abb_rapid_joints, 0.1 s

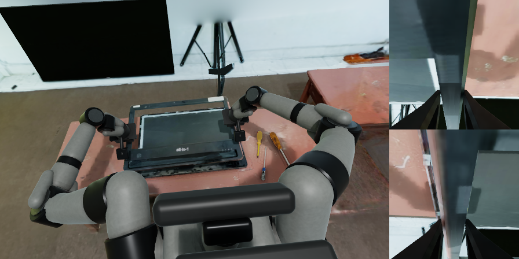R joints -62 41 -64 -83 -66 -43 -43, 525 -169 131, 35 -1 -94, -1 100 -1, 25. L joints -24 55 -13 -104 -76 -68 -48, 500 285 129, 35 0 -94, 0 100 0, 25. Camera -107 39 893, 63 -4 -78, -10 -99 -3
T_ROB_R: MoveAbsJ [-62.1,40.6,-64.5,-83.3,-66.4,-42.9,-43.1], vmax, fine, tool0;
T_ROB_R: g_MoveTo 25.3;
T_ROB_L: MoveAbsJ [-24.1,54.7,-13.1,-103.8,-76.2,-68.4,-48.4], vmax, fine, tool0;
T_ROB_L: g_MoveTo 25.0;

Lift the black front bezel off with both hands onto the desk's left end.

T_ROB_R: MoveAbsJ [-62.8,40.4,-66.7,-88.5,-62.3,-39.5,-48.0], vmax, fine, tool0;
T_ROB_R: g_MoveTo 0.0;
T_ROB_L: MoveAbsJ [-20.9,62.2,-10.4,-106.8,-79.2,-67.9,-39.9], vmax, fine, tool0;
T_ROB_L: g_MoveTo 0.0;
